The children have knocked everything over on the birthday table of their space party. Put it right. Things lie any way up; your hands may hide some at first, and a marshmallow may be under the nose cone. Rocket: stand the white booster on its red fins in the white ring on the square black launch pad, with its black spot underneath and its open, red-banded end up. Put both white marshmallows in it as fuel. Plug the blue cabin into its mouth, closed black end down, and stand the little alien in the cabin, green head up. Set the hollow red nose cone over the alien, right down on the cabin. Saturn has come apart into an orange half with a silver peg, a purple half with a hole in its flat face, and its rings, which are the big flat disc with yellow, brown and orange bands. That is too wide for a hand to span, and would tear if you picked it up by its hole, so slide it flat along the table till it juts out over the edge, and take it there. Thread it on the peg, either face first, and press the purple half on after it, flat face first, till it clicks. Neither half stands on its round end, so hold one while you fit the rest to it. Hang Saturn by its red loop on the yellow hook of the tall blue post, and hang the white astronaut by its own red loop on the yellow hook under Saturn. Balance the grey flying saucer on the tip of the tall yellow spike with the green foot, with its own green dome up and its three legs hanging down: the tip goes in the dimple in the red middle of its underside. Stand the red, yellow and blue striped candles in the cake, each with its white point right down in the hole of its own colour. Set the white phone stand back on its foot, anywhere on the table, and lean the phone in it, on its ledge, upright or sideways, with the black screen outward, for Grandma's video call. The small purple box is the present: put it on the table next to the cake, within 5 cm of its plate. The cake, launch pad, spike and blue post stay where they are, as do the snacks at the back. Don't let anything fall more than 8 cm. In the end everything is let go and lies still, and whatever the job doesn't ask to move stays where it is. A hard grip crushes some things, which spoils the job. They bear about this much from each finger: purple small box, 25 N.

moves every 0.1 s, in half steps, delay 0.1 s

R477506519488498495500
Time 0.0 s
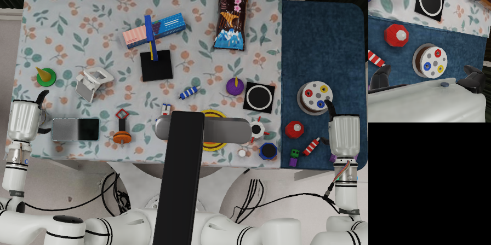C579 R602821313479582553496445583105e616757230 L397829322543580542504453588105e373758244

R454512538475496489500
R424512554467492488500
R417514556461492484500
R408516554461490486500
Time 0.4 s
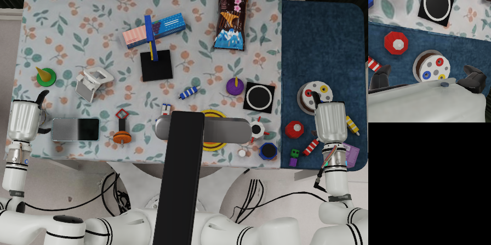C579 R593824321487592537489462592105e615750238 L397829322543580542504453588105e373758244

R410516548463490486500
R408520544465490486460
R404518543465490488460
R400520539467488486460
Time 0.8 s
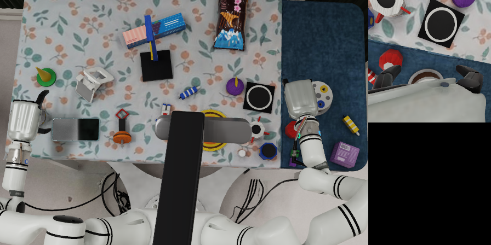C579 R573828332499600509478491597062e606739259 L397829322543580542504453588105e373758244

R396522537471488485475
R387526533475486485487
R383528530479484483500
R375532522487484483500
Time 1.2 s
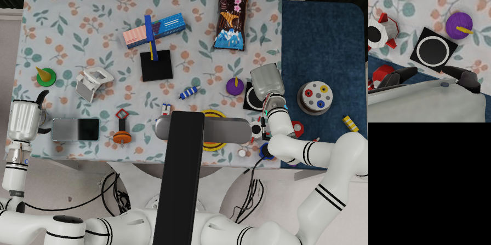C579 R554831339510599494469509595037e590734275 L397829322543580542504453588105e373758244

R373534518493484480500
R372534508503482480500
R372532504511482481500
R374534494519484479500
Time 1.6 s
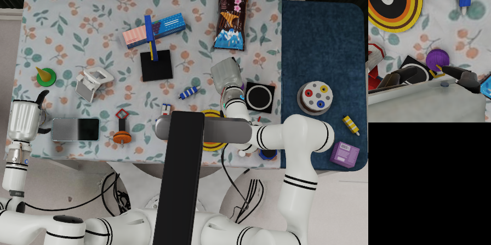C579 R529837343524597495460515590037e564738287 L397829322543580542504453588105e373758244

R373534488525486479500
R383536479525488479500
R395540477525490481500
R425540479521492487500
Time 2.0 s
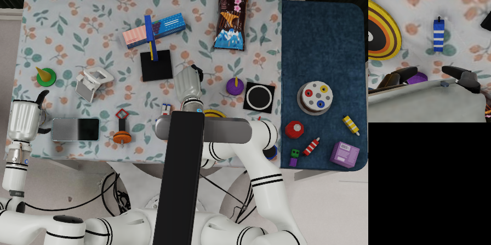C579 R502844341540590516453505588037e536754287 L397829322543580542504453588105e373758244

R449540482518494489500
R480528493512498493500
R494522498
R504512502
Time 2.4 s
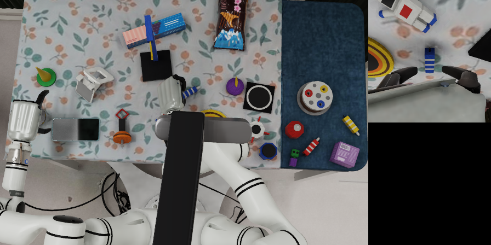C579 R496850339543587525450500587036e526765282 L397829322543580542504453588105e373758244

R502506500
hold
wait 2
R506512502500498498500
R510524506
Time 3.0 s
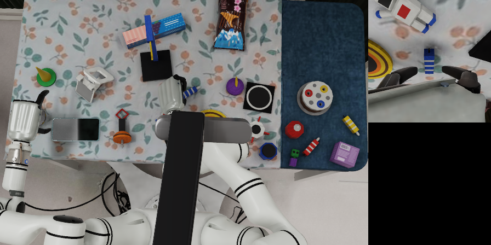C579 R496851340543587525450500587036e526767282 L397829322543580542504453588105e373758244

R514532505
R512528505
R510524504
R508516504
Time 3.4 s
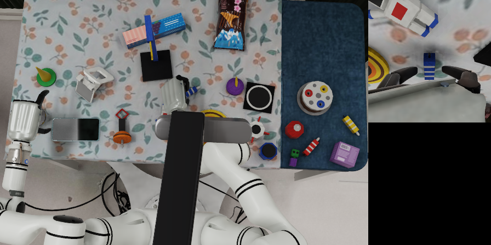C579 R499856341543586525450500587036e527770281 L397829322543580542504453588105e373758244

R506514502
R506512504
R506514502
R506512502
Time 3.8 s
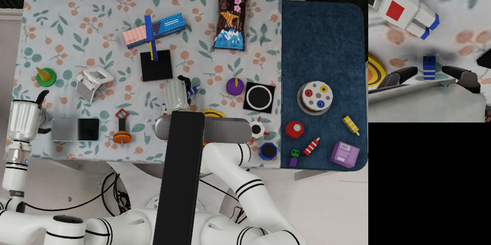C579 R500859341543586525450500587036e528772281 L397829322543580542504453588105e373758244

R504510502
R504510502
R504506502500500500465
R502504500498500500465
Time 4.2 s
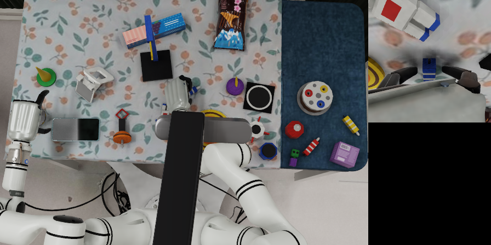C579 R501860342543586525450500587027e528774280 L397829322543580542504453588105e373758244

R500500500500498500487
R500500500500500500487
R500500500500500500487
hold
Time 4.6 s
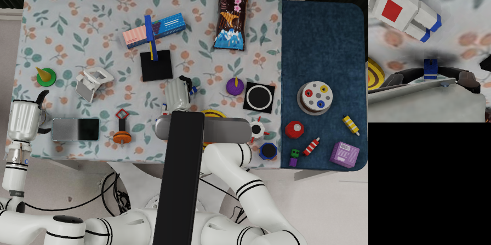C579 R501861342543587525449500586017e529773281 L397829322543580542504453588105e373758244

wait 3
R504484500
R508466500500500502490
R528442503501506512490
R544432502501512520490
R578428500501518530490
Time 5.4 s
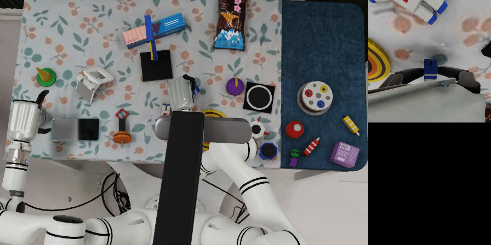C579 R504854341539589523451498587017e534767284 L397829322543580542504453588105e373758244

R598428495502522540490
R620432496502524544490
R626436496502526548490
R632444494502528548490
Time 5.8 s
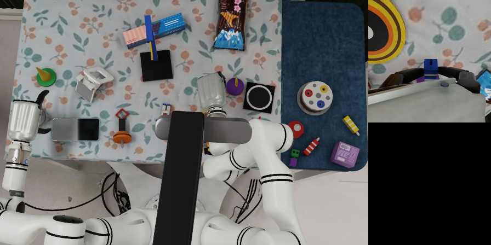C579 R523841339513597519468486594017e555757289 L397829322543580542504453588105e373758244

R632450494502526548490
R632458492500526548490
R634464490500526548490
R632472490500526550490
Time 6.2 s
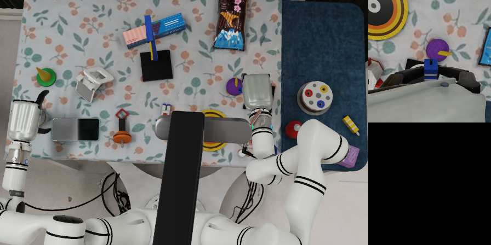C579 R549831337480596520494479597017e582750282 L397829322543580542504453588105e373758244

R634478490500526548490
R636486490500526546490
R636490488500526546490
R634500488498526546490
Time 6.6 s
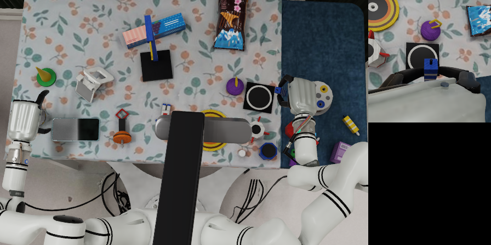C579 R574827335449582527521482596017e602744266 L397829322543580542504453588105e373758244

R632506488498526546490
R622518488500522542490
R614528489500520536490
R582538490499514526490
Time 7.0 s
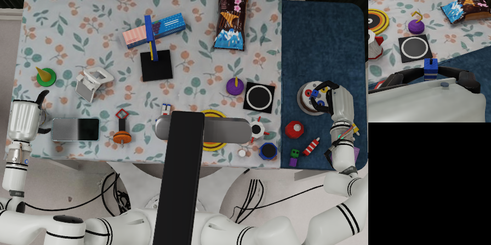C579 R602829333428557540545495589017e611746253 L397829322543580542504453588105e373758244

R558540493499510518490
R526532497498504510490
R510526500
R500512500
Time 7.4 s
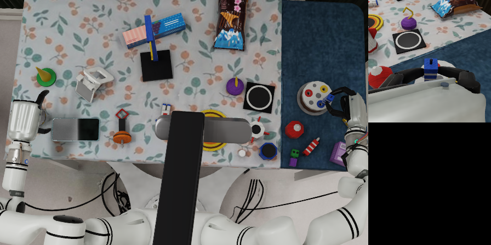C579 R610835332425551543549499587017e612752250 L397829322543580542504453588105e373758244

R500506500
hold
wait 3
R498504500
R494510502502500502490
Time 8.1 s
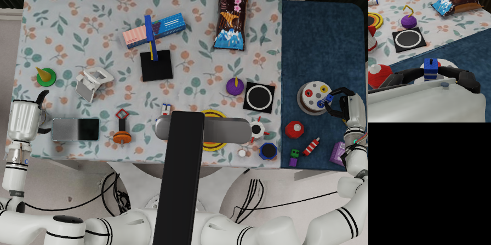C579 R609837332425551542549500587017e612754250 L397829322543580542504453588105e373758244

R496508502
R498510500
R500510500
R500512500
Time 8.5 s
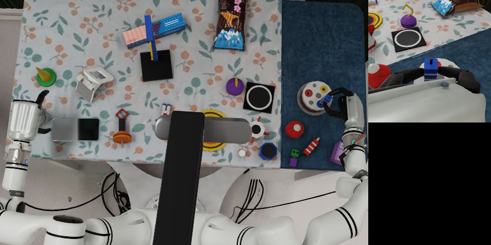C579 R609839332425550543549499587017e611757251 L397829322543580542504453588105e373758244

R500512500
R500514500
R498514500
R498510500
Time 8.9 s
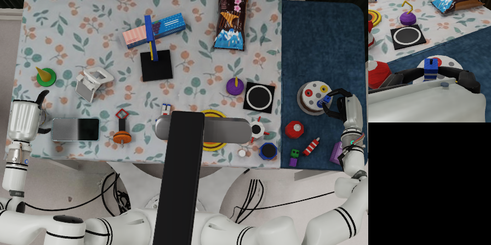C579 R609841332425550543549499587017e611759251 L397829322543580542504453588105e373758244

R500508500
R500504500
hold
hold
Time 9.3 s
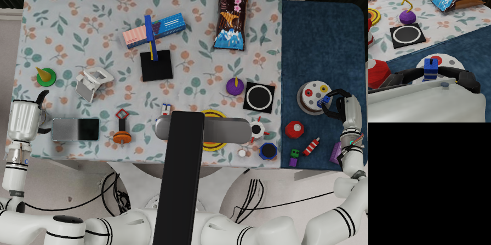C579 R609842332425550543549499587017e611760251 L397829322543580542504453588105e373758244

hold
R500500500500500500527
R500498500500500500527
R506488498500500500520
R512476495500500500506
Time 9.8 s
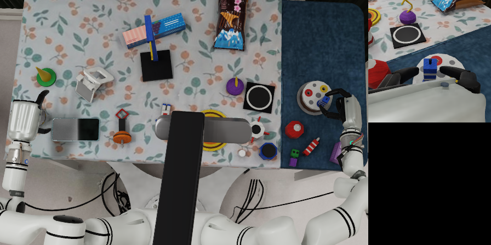C579 R609842332425550543549499587032e611760250 L397829322543580542504453588105e373758244

R522462491500502498500
R527456487498502496500
R531460485493506486500
R533468486491510478500
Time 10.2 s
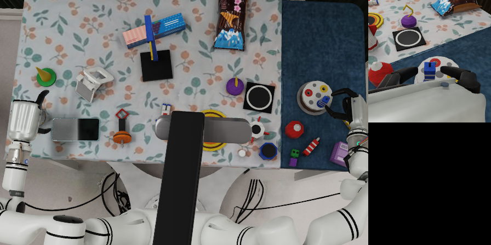C579 R613835330427553543550499587033e612753250 L397829322543580542504453588105e373758244

R526484491485516471500
R526498493478518463500
R522508495474522461496
R524512497472524459500
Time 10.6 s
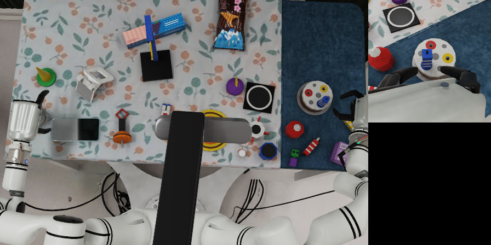C579 R618834328447575540557496582033e610743253 L397829322543580542504453588105e373758244

R522514497470524461500
R522518495466524462500
R520520495462522464500
R518520495462522464500
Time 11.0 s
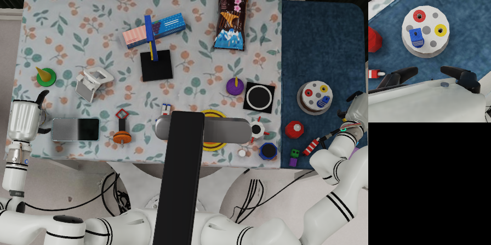C579 R623837327478594525567496574033e600739267 L397829322543580542504453588105e373758244

R520518495460522466500
R518520495458522468500
R518524497461522474500
R516530495461520478500
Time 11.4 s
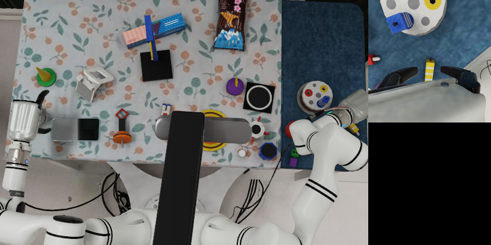C579 R628841326506600496576499565033e586742280 L397829322543580542504453588105e373758244

R512536493471516483500
R508538494481514489500
R506532490488508495500
R504526492496504498500
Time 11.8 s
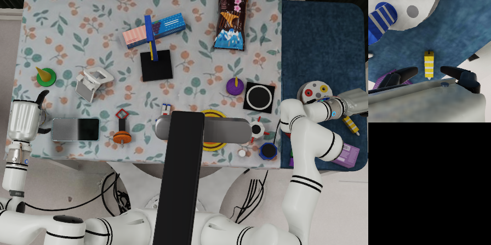C579 R631848324516596475582502557033e577753286 L397829322543580542504453588105e373758244

R502514496
R500506498
hold
hold
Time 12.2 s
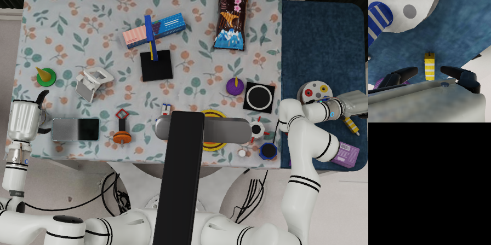C579 R631850324516595474583502556033e576756285 L397829322543580542504453588105e373758244

hold
R504512496
R506522494
R506530490
R506528492
R504524492
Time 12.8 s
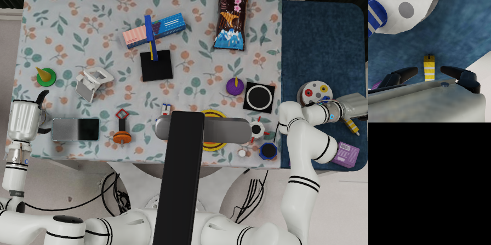C579 R632854322516595473583502556033e576760285 L397829322543580542504453588105e373758244

R502518496
R504514498
R504512498
R504514496
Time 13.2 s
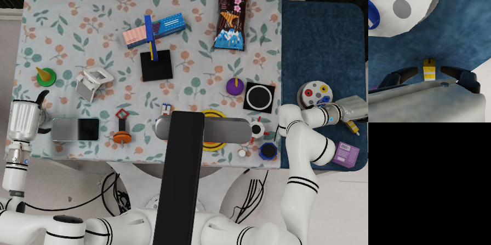C579 R632858322516595474583502556033e576763284 L397829322543580542504453588105e373758244

R502514496
R502512496
R502508498
R502504500500500500467
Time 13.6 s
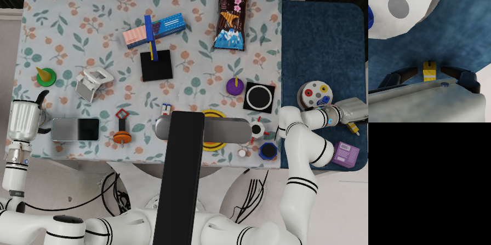C579 R633861321516595473583502556033e576766284 L397829322543580542504453588105e373758244

R502502500500500500467
R500500500500500500487
R500500500500500500487
R500500500500500500487
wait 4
R500482500
R498466502504502500490
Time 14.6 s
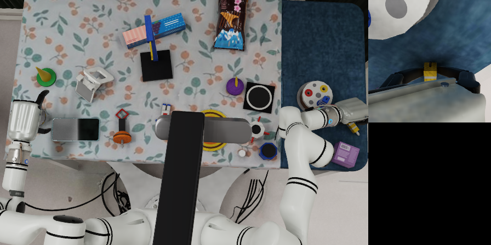C579 R633861320516595473583502556017e577765284 L397829322543580542504453588105e373758244

R497446512516504503490
R493438518524504505490
R487434523534506508490
R481436529545506512490
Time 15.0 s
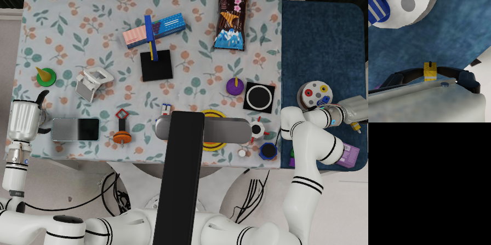C579 R631851322511598486585498553017e580756284 L397829322543580542504453588105e373758244

R477440529549506514490
R477444531551508516490
R477452529551508518490
R477456529551508520490
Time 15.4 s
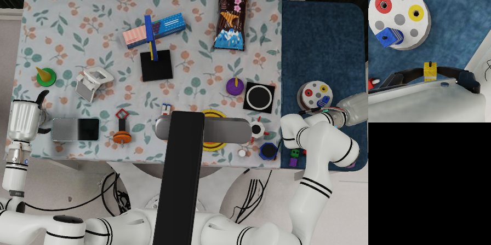C579 R626840329500597522589490545017e585747282 L397829322543580542504453588105e373758244

R477462529551506520490
R477466529551506522490
R475470529551506524490
R475472531551506524490
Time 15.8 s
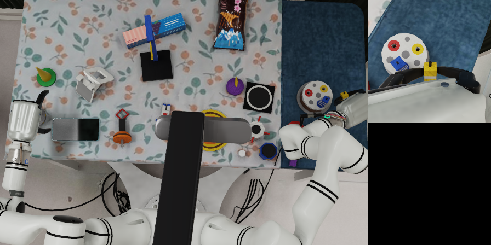C579 R621833335488581558593489535017e590747278 L397829322543580542504453588105e373758244

R475480529549506526490
R473486527547506528490
R475496527543504526490
R477504527539504524490
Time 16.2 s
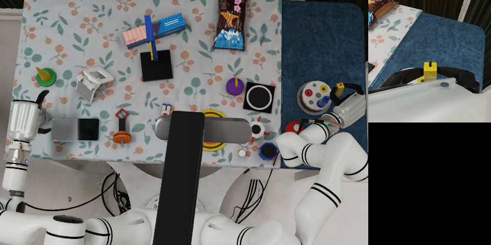C579 R616828342478548585596497527017e594754275 L397829322543580542504453588105e373758244

R483516519529502519490
R487522513521502513490
R492522506510500506490
R494520504
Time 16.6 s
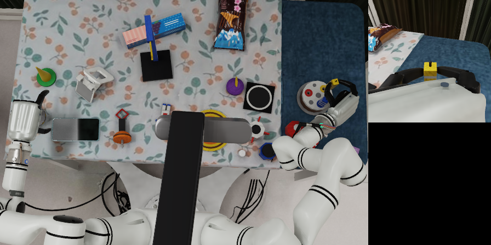C579 R613832344475532591597502526017e594762273 L397829322543580542504453588105e373758244

R500510502
R500504500
hold
hold
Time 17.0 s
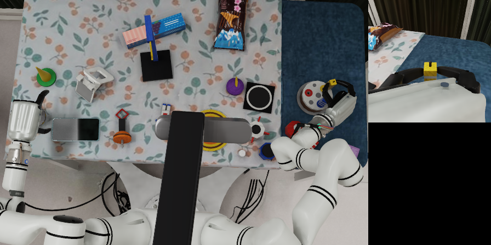C579 R613834345475532591597502526017e594765273 L397829322543580542504453588105e373758244

hold
R498504502502496500490
R496510502502494500490
R498510500
R498510500
R500512502
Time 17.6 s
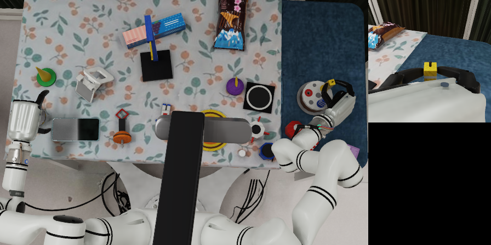C579 R612835345472531591596502529017e594766273 L397829322543580542504453588105e373758244

R500514500500498500490
R500514500
R500516500
R498514500
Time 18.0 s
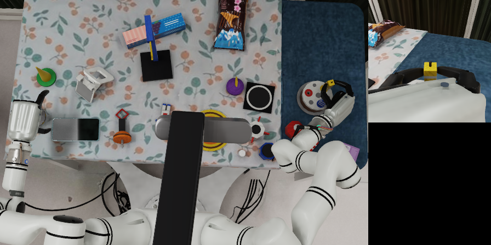C579 R612837345472531591596502529017e593768272 L397829322543580542504453588105e373758244

R500510498
R500506500
R500504500
hold
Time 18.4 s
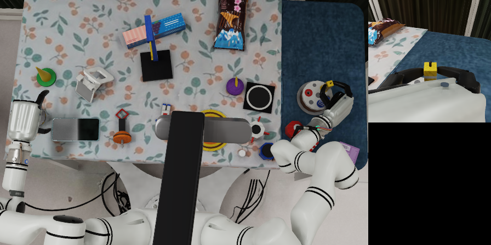C579 R612839345472531591596502529017e593770272 L397829322543580542504453588105e373758244

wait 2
R500500500500500500535
R500500500500500500535
R502490494500500500524
R505480488500500500507
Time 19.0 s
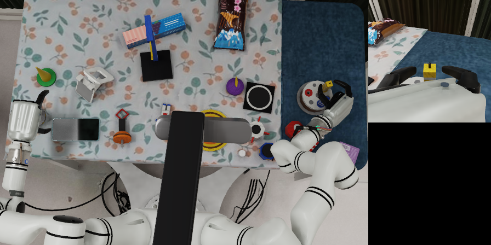C579 R612839345471531591596502529039e593769272 L397829322543580542504453588105e373758244

R509464482498504500500
R509454480496506500500
R503448482488512505500
R499446486480518507500
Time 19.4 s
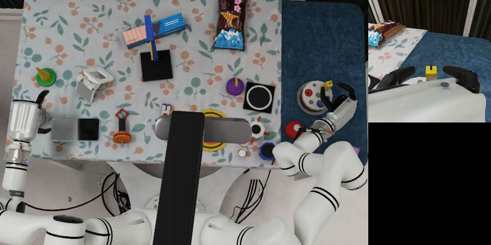C579 R613833341474534590596504527041e596762272 L397829322543580542504453588105e373758244

R491450488472526511500
R487460487467532514500
R481474477463536516490
R482486465463538516490
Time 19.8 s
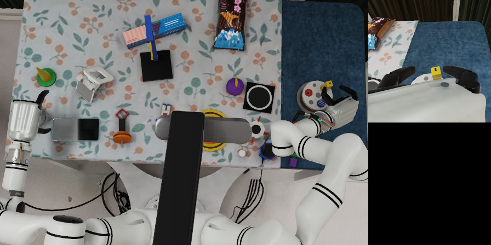C579 R611825337488556582599516503041e593748276 L397829322543580542504453588105e373758244

R482500449461538516495
R479510439461538514500
R476524425461538514500
R474536413459538516500
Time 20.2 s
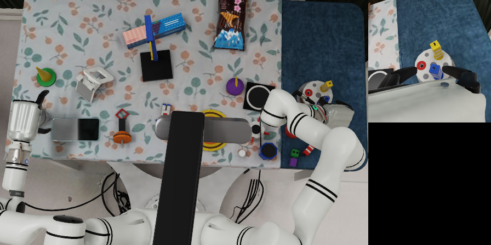C579 R607827325501577564594521472037e587745280 L397829322543580542504453588105e373758244

R475546401461536516500
R475552397463534514500
R477562399467530512500
R482566409470526509500
